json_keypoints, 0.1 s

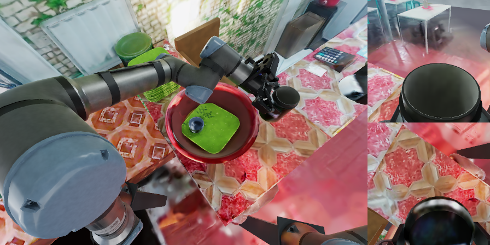R 391 -336 626, 2 9 -100, -99 17 0, 82. L 427 -221 491, -19 -84 -50, -97 23 -1, 85. Camera 72 3 962, 43 18 -88, 20 -97 -10
{"right": {"points": [389.1, -346.4, 745.9, 441.4, -344.6, 626.4, 340.9, -327.0, 626.3]}, "left": {"points": [449.4, -119.8, 551.4, 375.7, -208.9, 490.1, 477.6, -232.7, 491.6]}}

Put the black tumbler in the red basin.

{"right": {"points": [389.1, -346.4, 745.9, 421.6, -341.1, 626.4, 360.7, -330.5, 626.3]}, "left": {"points": [467.4, -48.1, 512.9, 406.0, -134.9, 448.3, 467.9, -154.6, 448.6]}}
